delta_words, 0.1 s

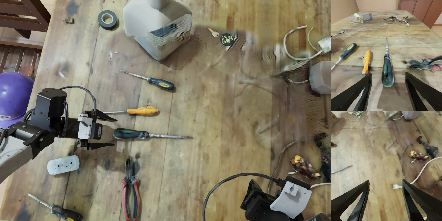R 272 571 -79, 22 80 56, 93 0 -37, 67. L -139 671 76, 90 44 -4, -5 1 -100, 70. Camera 744, 4 98 21, 100 -4 0

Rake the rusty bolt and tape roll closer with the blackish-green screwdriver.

R open 1 L right 7 down 17 away 1 ccw 1 close 6
